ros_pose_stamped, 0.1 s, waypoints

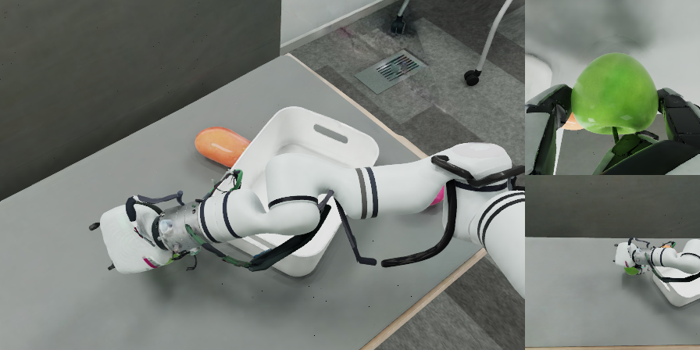R 495 -68 67, 32 -53 -78, 83 56 -5, 76, tips 32 19 156, 31 122 164, 8 64 88, -10 70 89, -30 71 85. Camera 161 222 766, 28 -54 -79, -88 -47 0
pose: {position: {x: 0.4948, y: -0.0681, z: 0.0665}, orientation: {x: 0.435, y: 0.839, z: -0.173, w: 0.279}}
gripper: {position: 0.0758}
thumb: {thumb_x: 0.0325, thumb_y: 0.0190, thumb_z: 0.1559}
index: {index_x: 0.0306, index_y: 0.1221, index_z: 0.1642}
middle: {middle_x: 0.0078, middle_y: 0.0636, middle_z: 0.0881}
ring: {ring_x: -0.0104, ring_y: 0.0697, ring_z: 0.0888}
little: {little_x: -0.0299, little_y: 0.0708, little_z: 0.0847}

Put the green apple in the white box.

pose: {position: {x: 0.5001, y: -0.0759, z: 0.1021}, orientation: {x: 0.435, y: 0.836, z: -0.171, w: 0.288}}
gripper: {position: 0.0477}
thumb: {thumb_x: 0.0325, thumb_y: 0.0189, thumb_z: 0.1559}
